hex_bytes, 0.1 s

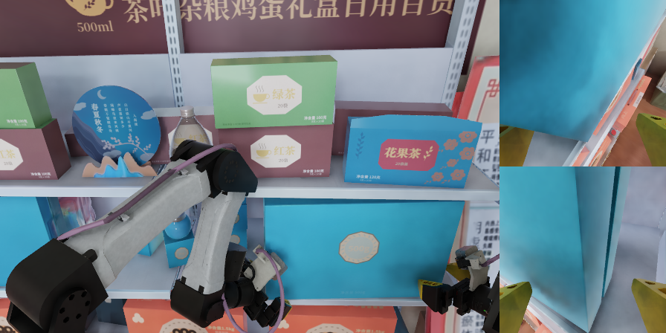R 409 612 589, -49 21 85, 87 4 49, 94. L 28 623 579, 62 52 58, 58 19 -79, 94. Camera 364, -1 47 88, 100 3 0

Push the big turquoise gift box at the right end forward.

8008008008008008000007FD8057FC800800800000
